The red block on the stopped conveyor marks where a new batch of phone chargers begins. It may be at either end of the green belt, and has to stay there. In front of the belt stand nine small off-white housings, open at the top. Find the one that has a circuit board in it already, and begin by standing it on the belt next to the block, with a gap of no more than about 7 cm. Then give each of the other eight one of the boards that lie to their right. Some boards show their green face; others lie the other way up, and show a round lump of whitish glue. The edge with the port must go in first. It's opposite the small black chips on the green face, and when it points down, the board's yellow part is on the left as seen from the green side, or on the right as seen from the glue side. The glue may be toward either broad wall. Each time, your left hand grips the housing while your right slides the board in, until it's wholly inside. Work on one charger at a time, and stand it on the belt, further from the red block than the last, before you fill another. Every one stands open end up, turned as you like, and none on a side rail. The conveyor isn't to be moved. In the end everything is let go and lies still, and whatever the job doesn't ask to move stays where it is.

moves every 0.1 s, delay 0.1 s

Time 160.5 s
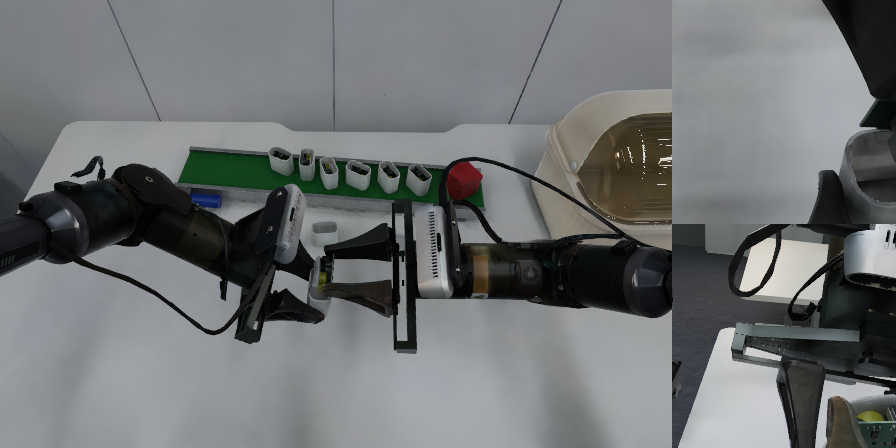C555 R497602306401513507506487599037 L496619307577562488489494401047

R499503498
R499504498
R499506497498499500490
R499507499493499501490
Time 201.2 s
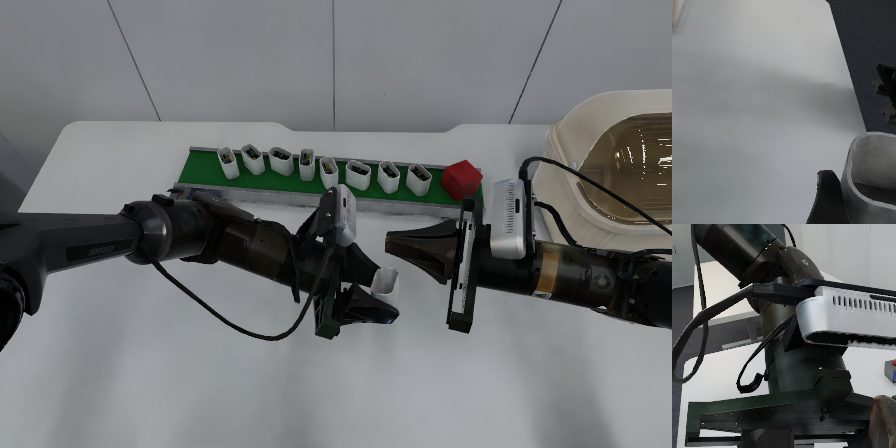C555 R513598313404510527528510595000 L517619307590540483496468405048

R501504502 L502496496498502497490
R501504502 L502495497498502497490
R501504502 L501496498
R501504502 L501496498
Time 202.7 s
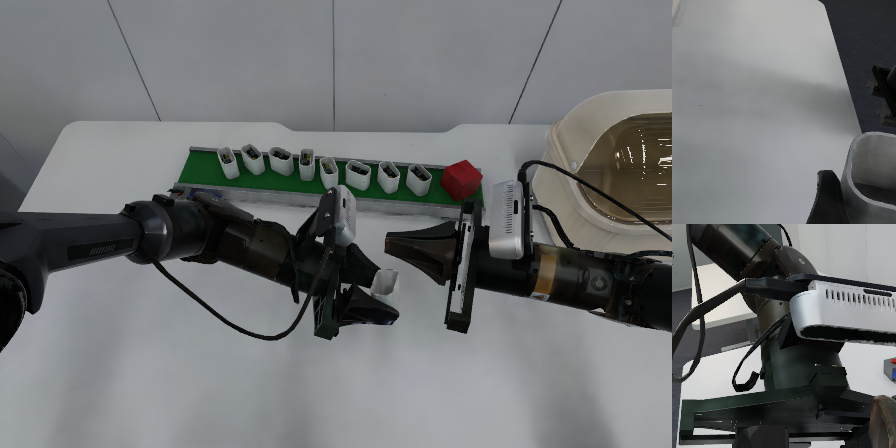C555 R513599314404509528529512595000 L517619306590539482495467406048

R501499505499502499540 L501496499
R502498510498506498540 L502496498
R505496519495512497538 L502496498
R508492526493517497519 L502497498
R511488531491520498506 L501497499
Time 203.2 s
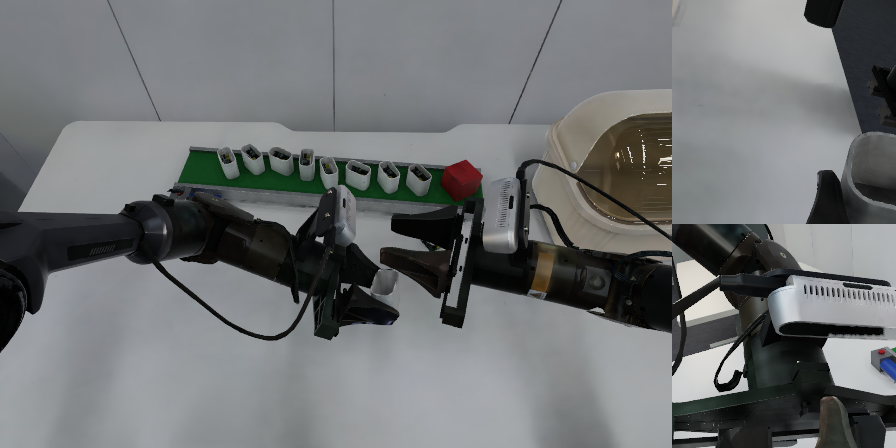C555 R514599317407513534536514592046 L517619306590539482495467406048

R514487532489521499500 L501496499
R516489531488521500500 L502496498
R517490529488521501500 L502497498
R517492527487521501500 L502496498
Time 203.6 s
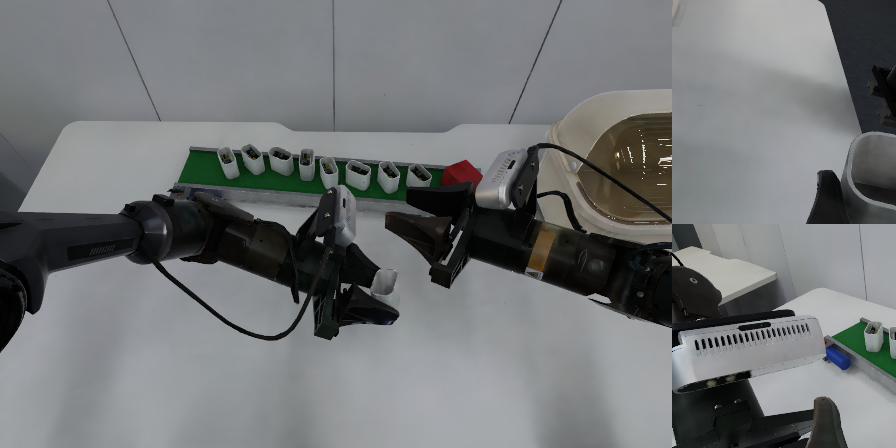C555 R518598327417521552556524580048 L517619306590539482495467406048

R518493525487520502500 L501496499
R518495524486520503500 L501497499
R518496522486519503500 L502496498
R517499521485519503500 L502496498
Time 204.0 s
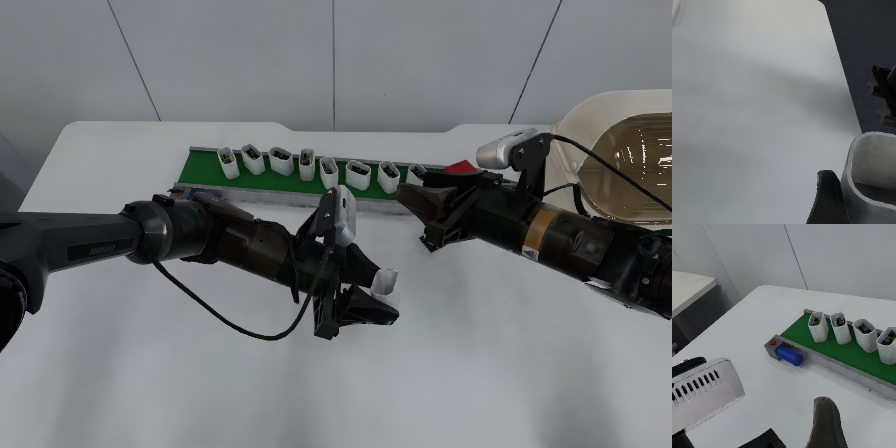C555 R523598335430530565572535561048 L517619306590539482495467406048

R517501520485518503500 L502497498
R516504518484518502500 L501496499
R515509518483518502500 L501496499
R514514517483518501500 L502496498
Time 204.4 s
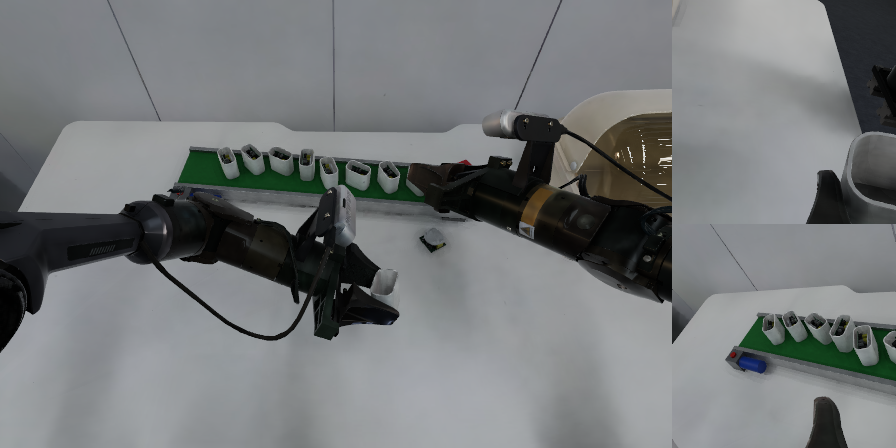C555 R528599341444540572581545538048 L517619306590539482495467406048

R513516516483517501500 L502496498
R513517514483517501500 L502497498
R513517514484518501500 L501497499
R512517514484517500500 L501496499
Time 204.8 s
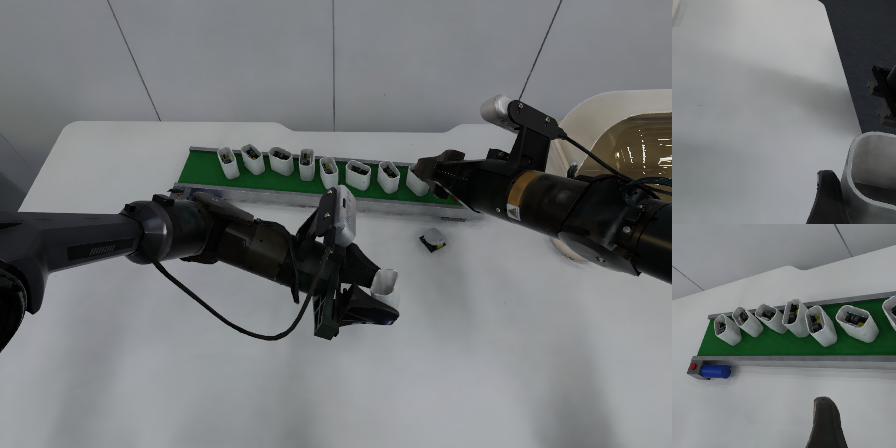C555 R532606346457554572585552512048 L517619306590539482495467406048

R512517514484517500500 L502496498
R512518513484516499500 L502497498
R512520511483517500500 L502497498
R512522511483517500500 L501496499
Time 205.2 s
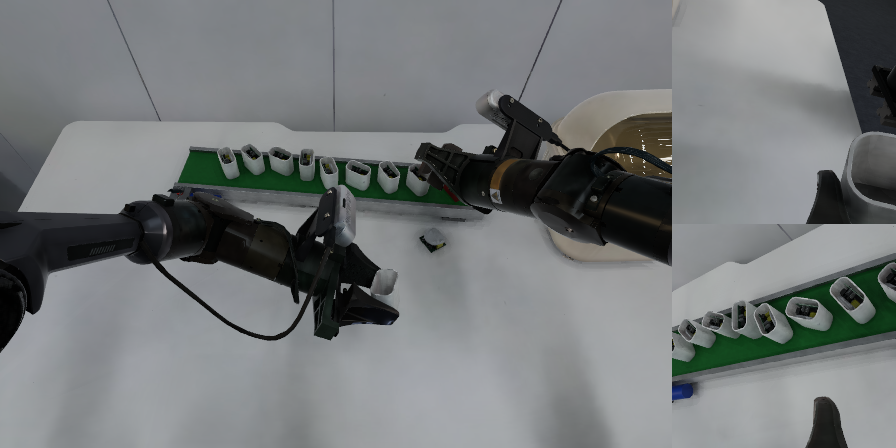C555 R535613351470567567585551487048 L517619306590539482495467406048

R512523511483518500500 L501496499
R512524511483518499500 L502496498
R513524511483519499500 L502496498
R514525511484519499500 L502497498
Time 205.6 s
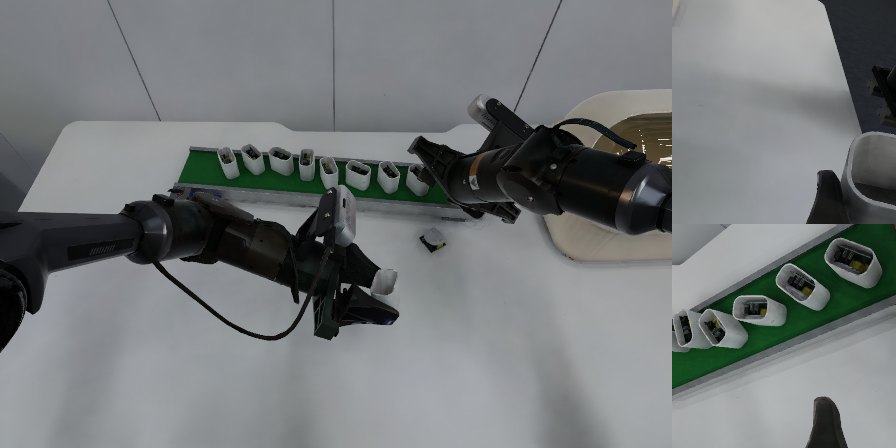C555 R537621354482580557581545462048 L517619306590539482495467406048

R514527511484519499500 L501497499
R514529510484519498500 L501496499
R514530510483519498500 L502496498
R515531508483519498500 L502497498
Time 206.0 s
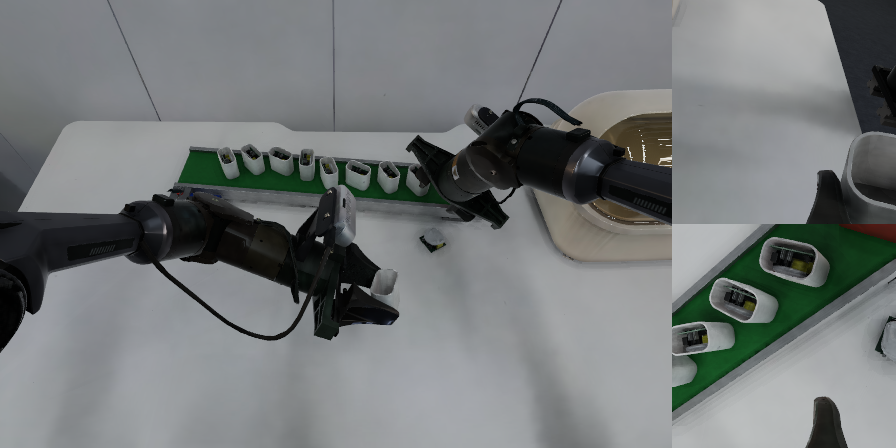C555 R540632357494589544572535440048 L517619306590539482495467406048

R515531506483518498500 L502497498
R514532504483518498500 L501496499
R513530502484517498500 L501496499
R511521500489513498500 L502496498
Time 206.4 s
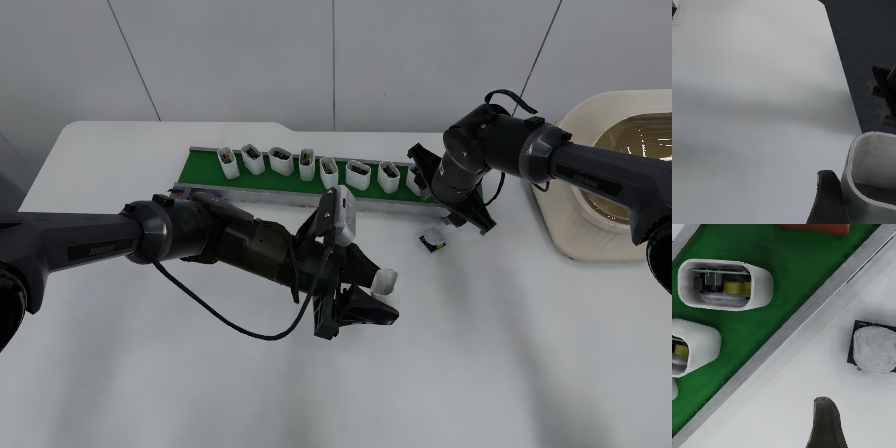C555 R542644360502596527560521423048 L517619306590539482495467406048

R510516499491510498500 L502497498
R509514500493509498500 L502497498
R508513501494508498500 L501496499
R508511500495507498500 L501496499
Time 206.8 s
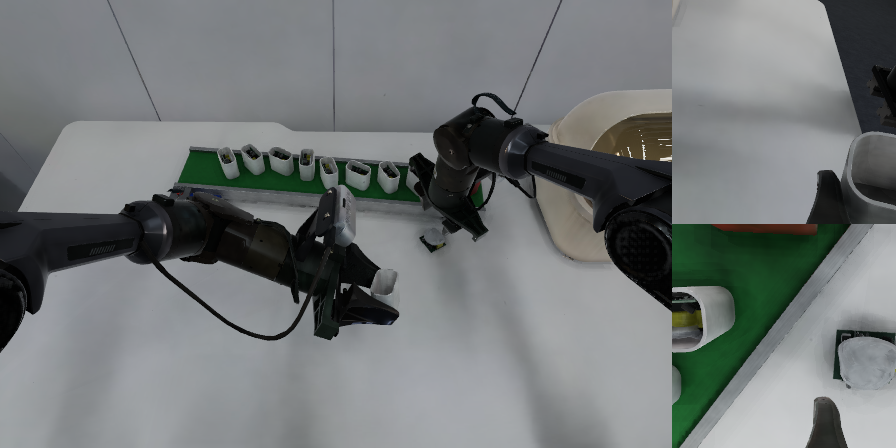C555 R544651360505598517552512415048 L517619306590539482495467406048

R508507500496506498500 L502497498
R507505500497504499500 L502497498
R506504501499503499500 L502496498
R506505501 L502496499
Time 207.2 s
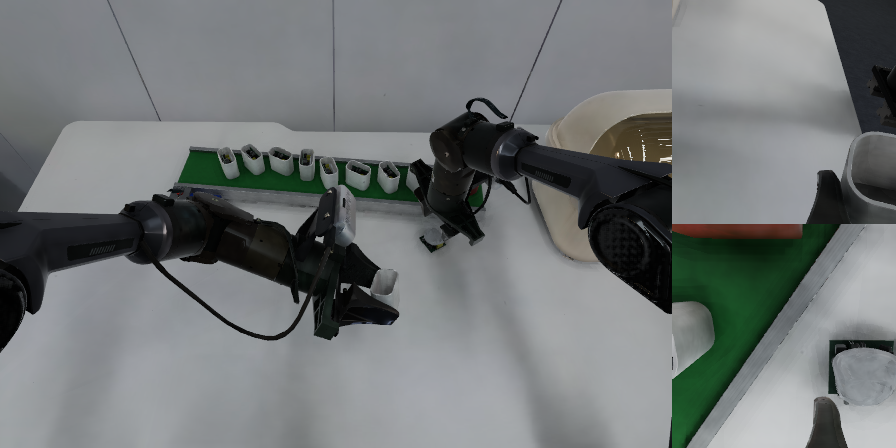C555 R545655360507599513549508413048 L517619306590539482495467406048

R506505502 L501497499
R506505502 L501496499
R507503501 L502496498
R506501500 L502496498
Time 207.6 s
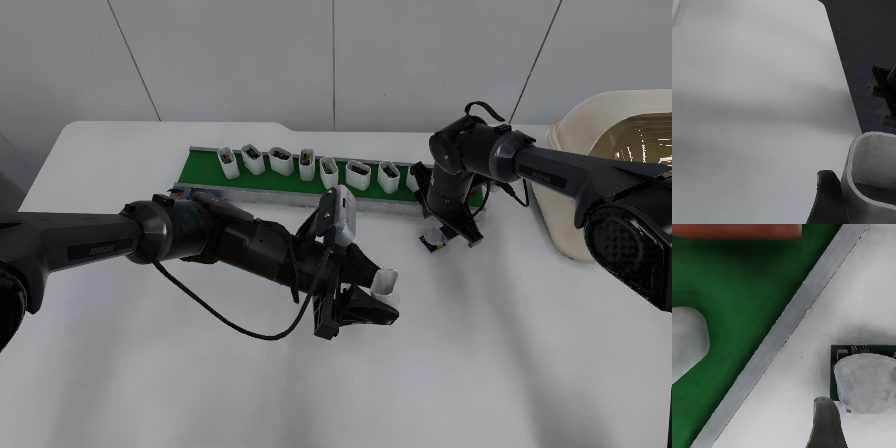C555 R545657360507599513548508413048 L517619306590539482495467406048

R506500500 L502497498
R506499500 L502497499
R506499500 L501497499
R506499500 L501496499
R506499499 L502496498
R506499500 L502497498
R506499500 L502497498
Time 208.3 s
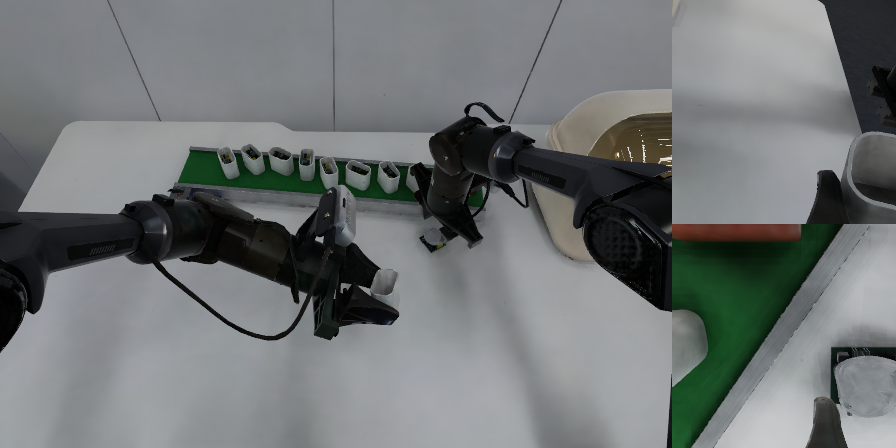C555 R545658360507599513548508413048 L517619306590539482495467406048

R505499499 L501496499
R505499499 L501496499
R505499499 L502496498
R505499500 L502496498
R505498500 L502496498
R505498500 L501497499
R505498500 L501496499
R505498500 L502497499
R505498500 L502497499
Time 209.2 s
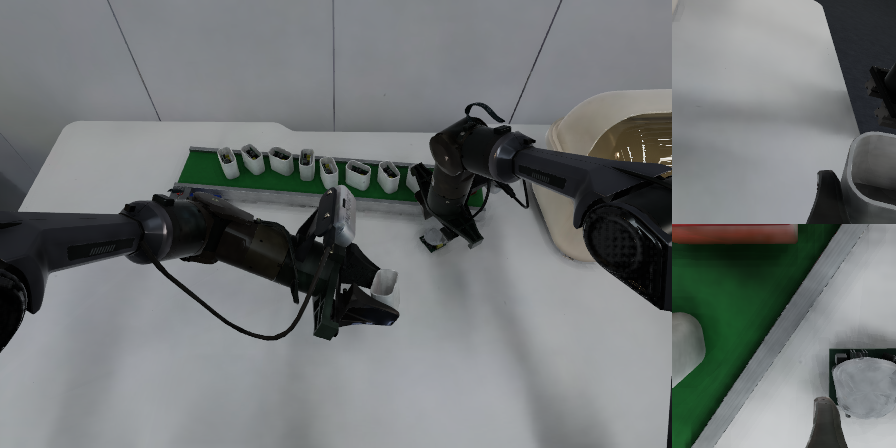C555 R545658360507599512548508412048 L517619306590539481495467406048

R504499500 L501497499
R503499500 L501498500
R502499500 L501497500
L501497499
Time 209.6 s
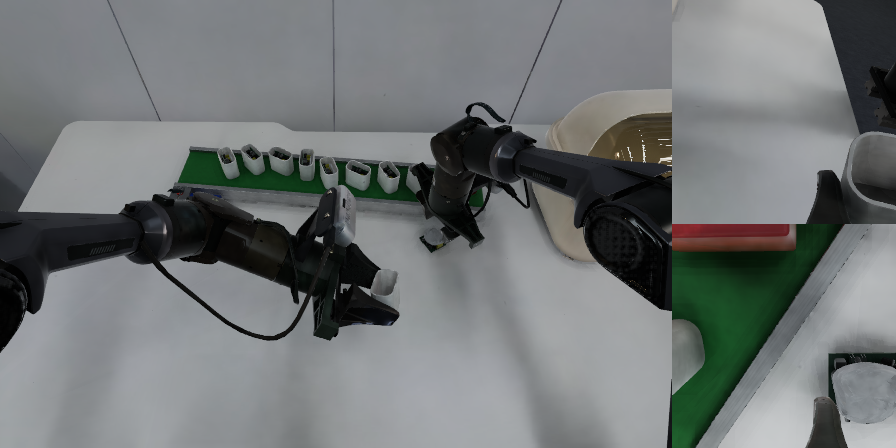C555 R546658360507599513547508412048 L517619306590539481495467406048

R501498500 L501498499
R501498500 L502497500
L502497499
L501497499
L501498500
L501498500
L501498499
R502505502499499501505 L501497499
R503512503499499501505 L501497499
R503511503 L501498499
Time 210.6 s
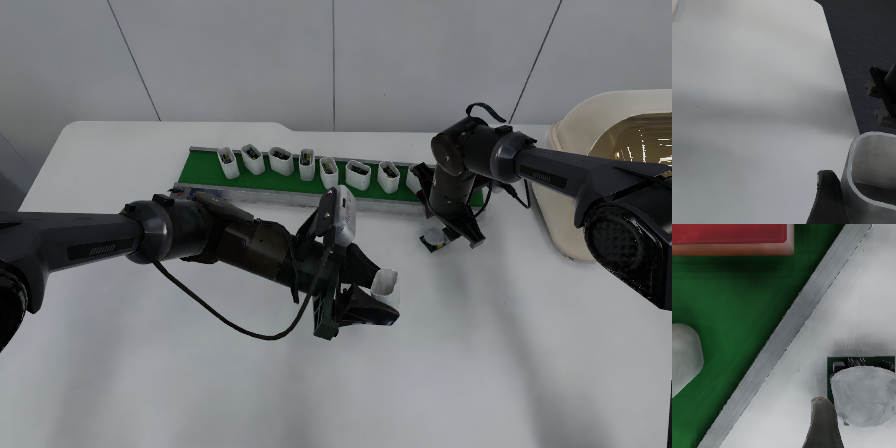C555 R547658360508599513547507412051 L517619306590539481495467406048

R501515503499498502500 L501498499
R499516502 L501497499
R499517502 L501497499
R498516501 L501497499
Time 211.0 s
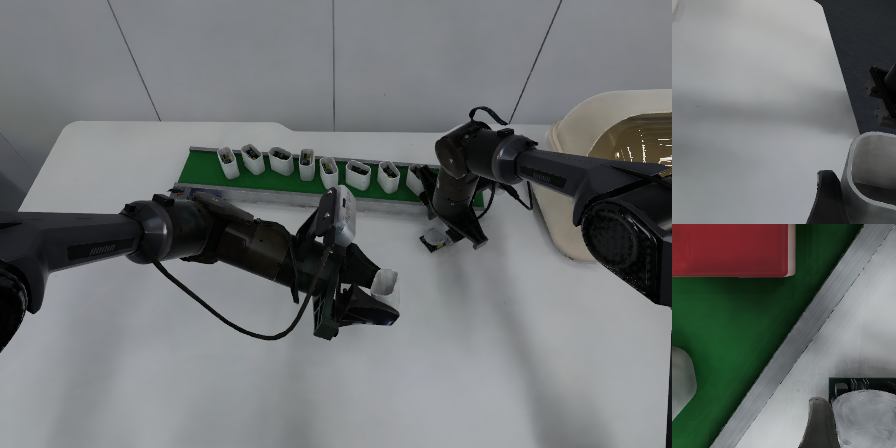C555 R548661361507599512548507413053 L517619306590539481495467406048

R498514501 L501498499
R498513501 L501497499
R498513501 L501498500
R498512500 L501498500
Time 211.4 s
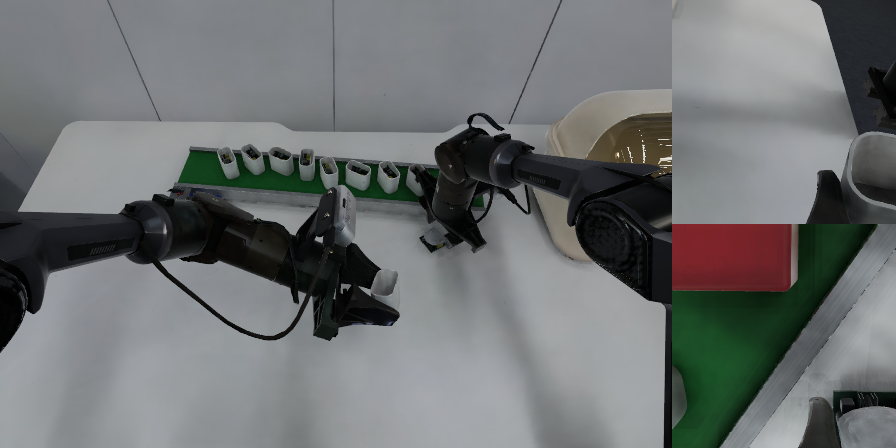C555 R549664362507599512548507413053 L517618306590538481494467406048

R497510500 L501498500
R498508500 L501498500
R498507500 L501498500
R498506500 L501498500
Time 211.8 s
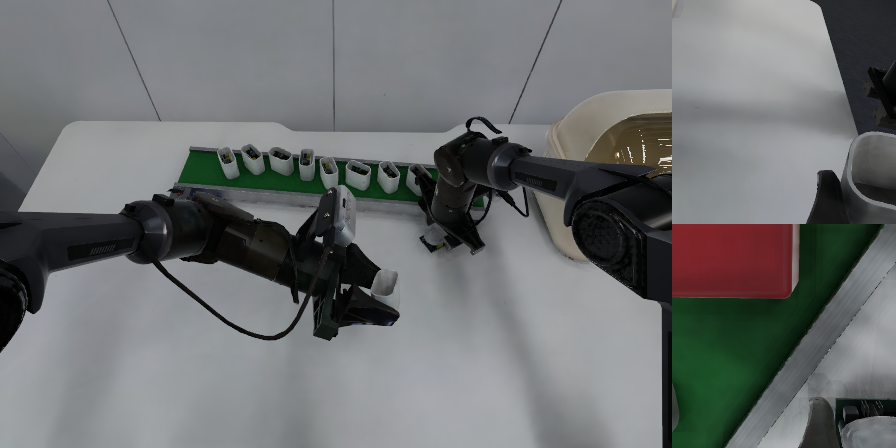C555 R549666362507599512548507413053 L517618306590538481494467406048

R497505499
R497505499
R497505500
R498505500
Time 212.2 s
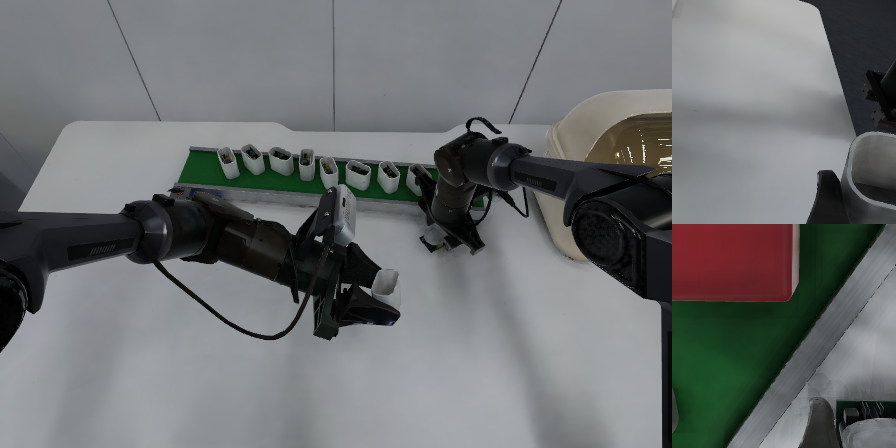C555 R549666362507599512548507413053 L517618306591537481494467406048

R498505499
R498504499
R497505499
R497504500
R497504500
R498504500
R498504500
R494505503499497503500
R491505506500496504500
R491505506500497504500
R493503505500498503500
R496504501499499501492
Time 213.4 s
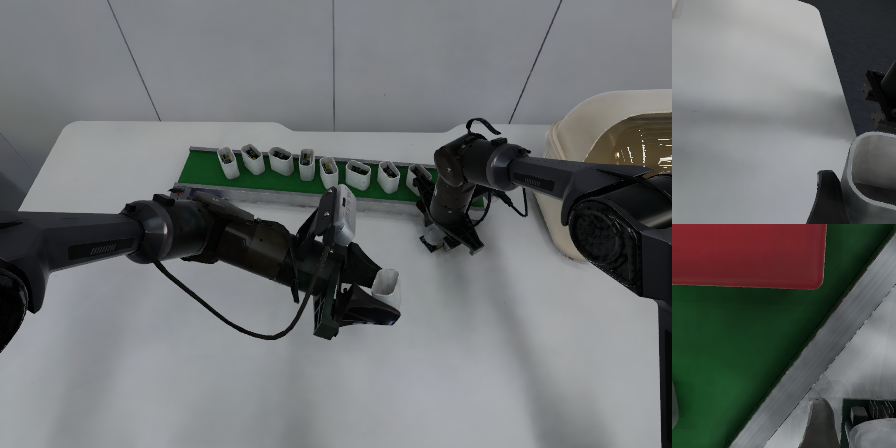C555 R548667362505599511550507414053 L518618306591537481494467406048

R498507496498499501492
R499506497498500501460
R498506498499500501460
R498505498499500501462
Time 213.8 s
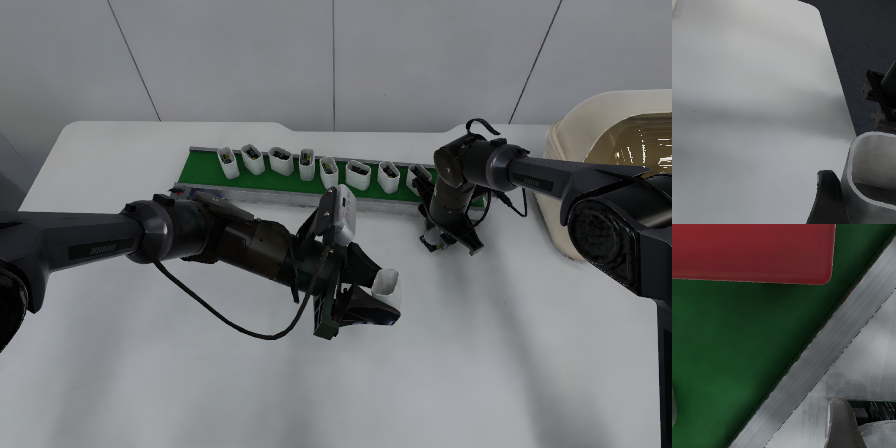C555 R548668362505599511551507414038 L518618306591537481494467406048

R498505498499500501463
R498505498499500501463
R498495498 L499505501500501500490
R498486498 L497509501499503500490
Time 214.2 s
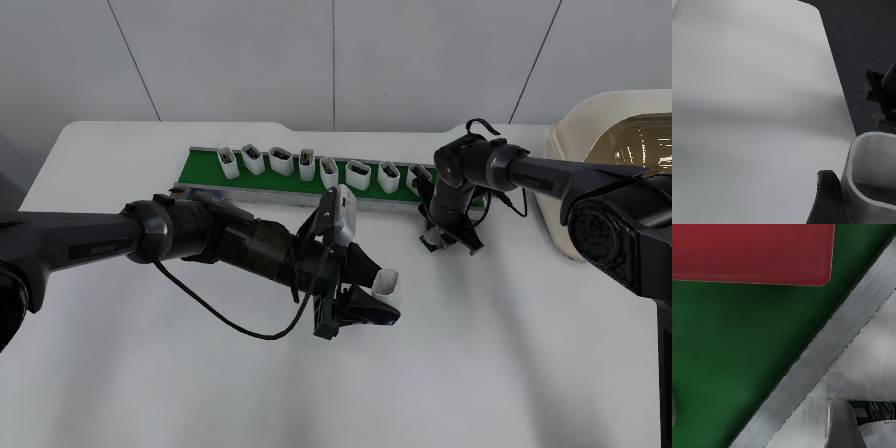C555 R548668362505599511551507414038 L518618306591537481494467406048

R497472498501498500490 L497510501499503500490
R496460498503497501490 L497509500499503500490
R496461500504497501490 L497507498500503500490
R493463496508491500490 L497504498
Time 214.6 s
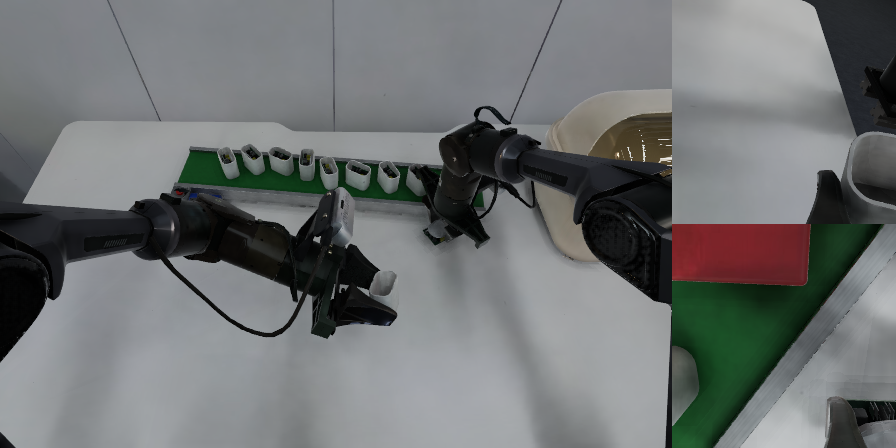C555 R548660362505599513551509414038 L517621306591536478492465407048

R491466491512487499490 L498503498
R489469488515483499490 L498502498
R487470490517481500490 L499502498
R485472489518480501490 L499501498
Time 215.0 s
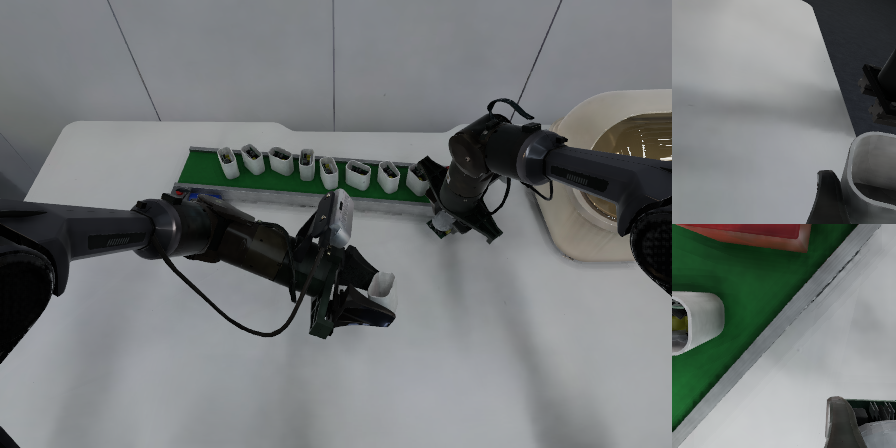C555 R547649358503597524561517423038 L517621306591536478491465407048

R485474488517480501490 L499502498
R484475489517480502490 L499502498
R484475489518480502490 L499501498
R484474489518480503490 L499501498
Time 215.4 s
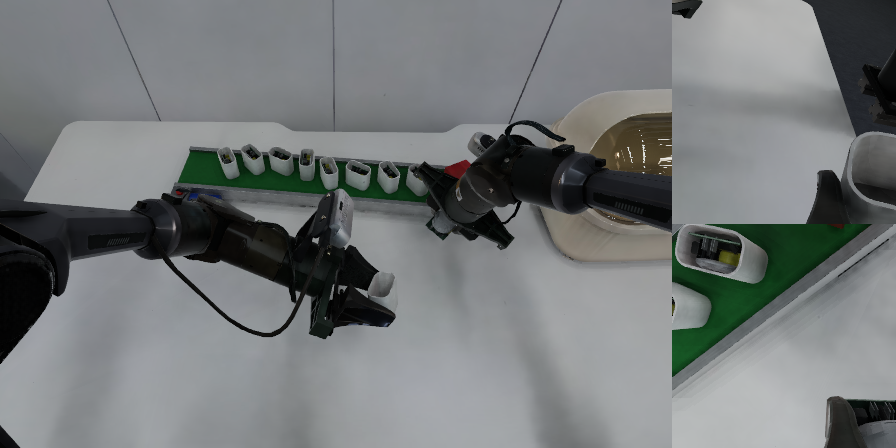C555 R544641353496591540575530440038 L517621306591536478491465407048

R483474489518480504490 L499502498
R482473489518481505490 L499502498
R481473489518481505490 L499502498
R481473488518481505490 L499502498
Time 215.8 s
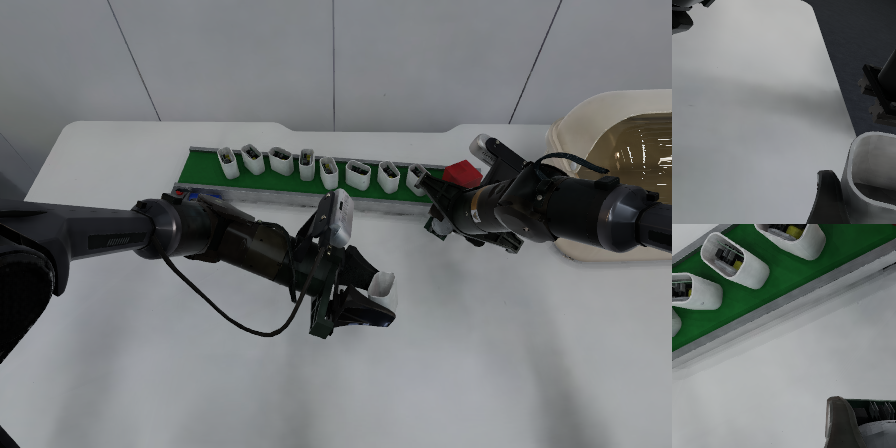C555 R541634349483582554583542463038 L517621306591536478491465407048

R481472486518481506490 L499502498
R480471484517481507490 L499501499
R480471483517481507490
R480471482517481507490
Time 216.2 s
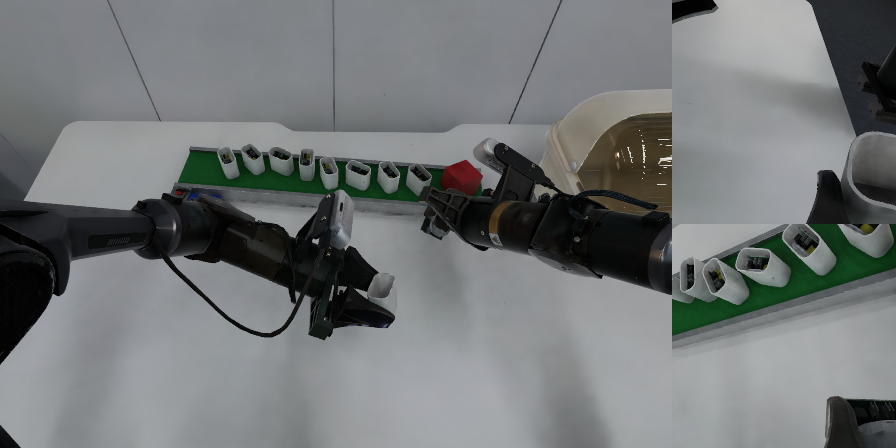C555 R537626343467570563585551488038 L517621306590536477490465407048

R480471480517481507490
R480471478518481507490
R481471478518481507490
R481470477517482508490
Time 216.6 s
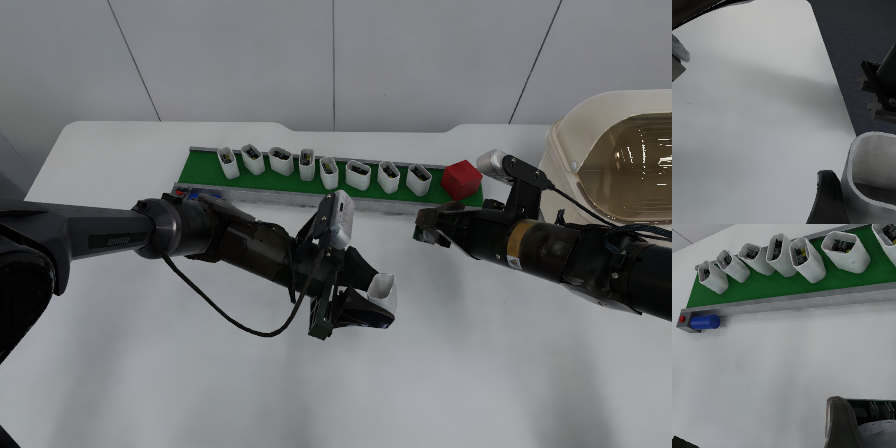C555 R531619336448557564581557515038 L517621306590536477490466407048

R481469476516482508490
R481469474516481508490
R481470473516481509490
R482470472516481509490
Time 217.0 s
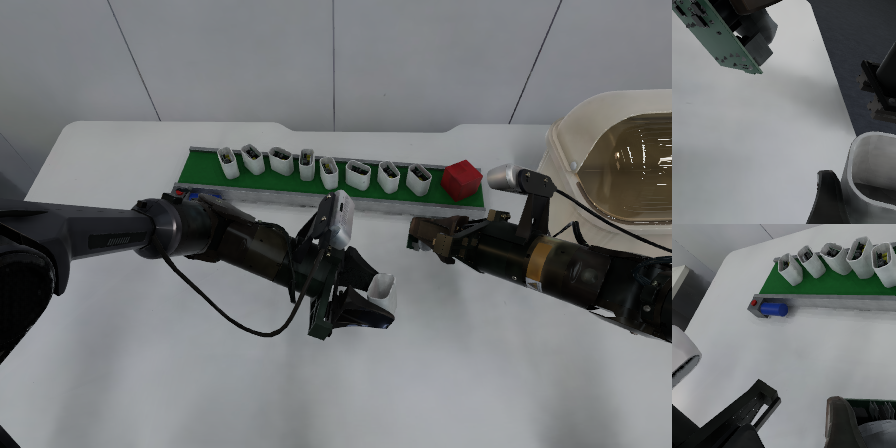C555 R526610327432542560571559539038 L517622306590536477490466407048

R482469472516481509490
R483468473516480508490
R484469473516480508490
R484471471515480509490
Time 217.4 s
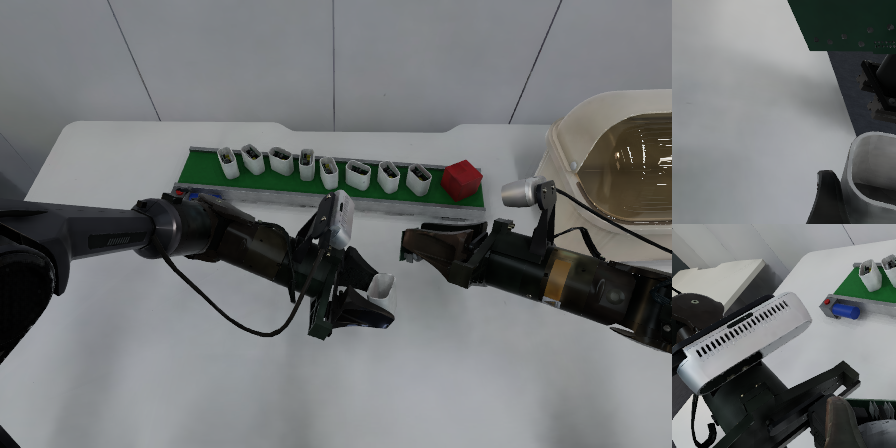C555 R521602319417526550555557561038 L517622306590536477490466407048

R486475471514481509490
R490481478511486507490
R489492488508491505490
R488502495505494503490
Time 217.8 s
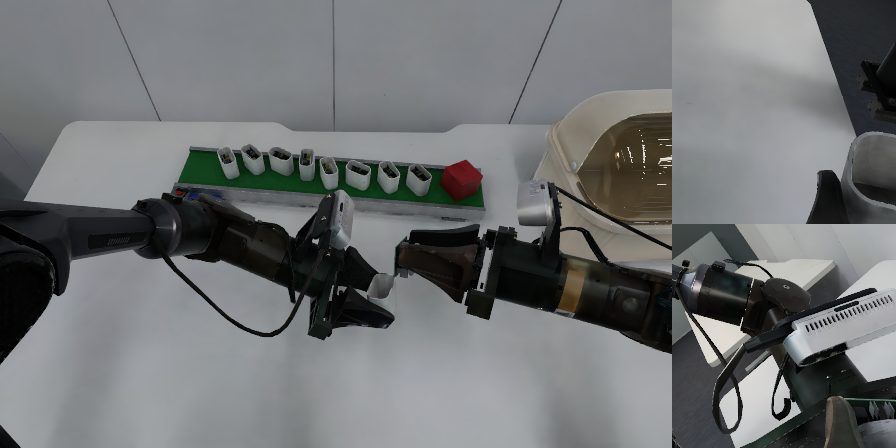C555 R518596311408514536538552576038 L517622306590536477490466407048

R487507500504495503490
R488506501503496503490
R491501501502498503490
R493500502502499503490
